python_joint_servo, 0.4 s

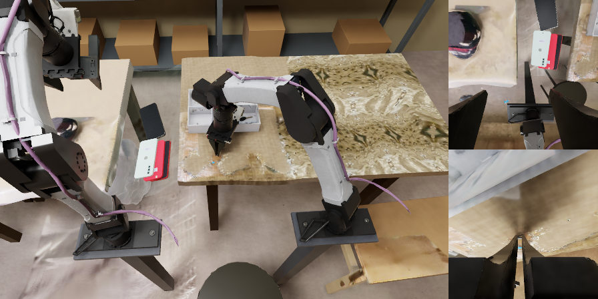R joints 46 127 98 -62 -1 73, 258 18 14, -2 0 -100, -45 -89 1, 6. L joints 11 86 111 -87 4 9, 278 348 304, 47 2 -88, 2 -100 -1, 87. Camera -240 40 777, 55 -4 -83, -6 -100 1
right.servo_j([0.797, 2.218, 1.707, -1.075, -0.013, 1.271])
right.gripper.move(0.006)
left.servo_j([0.196, 1.501, 1.929, -1.514, 0.075, 0.160])
left.gripper.move(0.087)

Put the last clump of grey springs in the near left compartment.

right.servo_j([0.796, 2.135, 1.709, -1.067, -0.006, 1.266])
right.gripper.move(0.000)
